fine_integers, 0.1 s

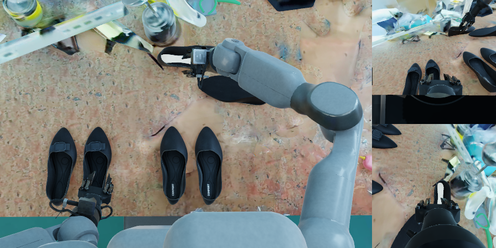R 603 19 41, 23 43 -87, 97 -1 25, 44. L 229 270 111, 62 -1 -78, -18 -98 -13, 44. Camera 118 15 1388, 20 0 -98, -1 -100 0
60301,1931,4149,-20152,-21145,-7298,4351,22860,27044,11072,-28884,3259,-10144,4366

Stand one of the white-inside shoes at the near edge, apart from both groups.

60442,2515,2868,-20120,-21204,-7229,3977,22872,27044,11078,-28895,3253,-10138,4412
